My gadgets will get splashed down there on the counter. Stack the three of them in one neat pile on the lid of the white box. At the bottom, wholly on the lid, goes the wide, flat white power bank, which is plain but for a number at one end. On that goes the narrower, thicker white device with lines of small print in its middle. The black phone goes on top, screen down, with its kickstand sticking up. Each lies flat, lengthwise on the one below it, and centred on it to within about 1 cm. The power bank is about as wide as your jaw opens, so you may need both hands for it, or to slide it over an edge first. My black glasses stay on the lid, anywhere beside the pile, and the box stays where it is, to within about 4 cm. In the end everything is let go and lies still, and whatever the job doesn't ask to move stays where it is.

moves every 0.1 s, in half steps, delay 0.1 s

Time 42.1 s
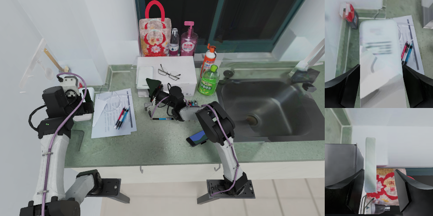C558 R476684406411496546502400495056 L411664362494552585600500507073

R507580511483502492530
R507584511481502490515
R507580511481502490500
R505562507485502492500
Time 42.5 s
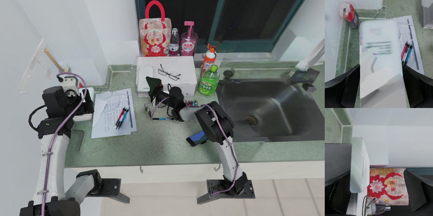C558 R476687407411496546502400496087 L411664362494552585600500507073

R502546502487500494500
R500540500489500495500
R498532498491500495500
R498526498490500497500
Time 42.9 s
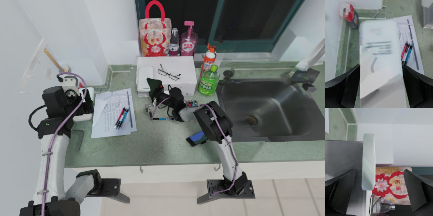C558 R477691407411499546500400498087 L411664362494552585600500507073

R500518498492500497500
R500514498494500497500
R500510498
R500506498
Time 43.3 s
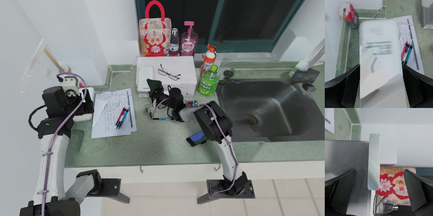C558 R477693407411501546499400500087 L411664362494552585600500507073

R500504498
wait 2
R499502488
R500502480
R501500456
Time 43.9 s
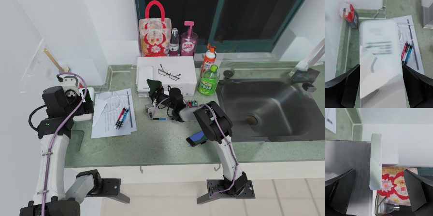C558 R477695407411503546498400502087 L411664362494552585600500507073

R502490434
R497468419507504505500
R492430416515510510500
R489422436517526512500
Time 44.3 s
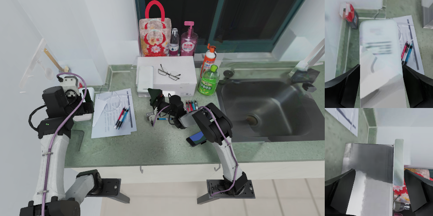C558 R478703396412510546493401508087 L411664362494552585600500507073

R493428459517540510500
R499430488517558510500
R509428505517570510500
R514426516517578510500
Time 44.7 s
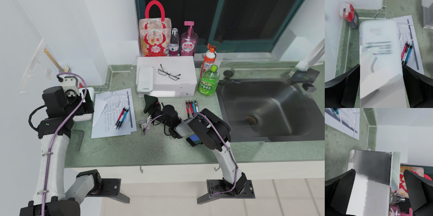C558 R474703388422511561492401507087 L411664362494552585600500507073

R515426524517584512500
R515434530515588512481
R519464530509592507481
R525498525500592500469
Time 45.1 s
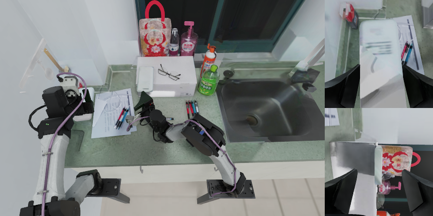C558 R471692391448500586500400500069 L411664362494552585600500507073

R530510522496592498480
R531506514496584496473
R529502507498578496485
R528504499496560496486
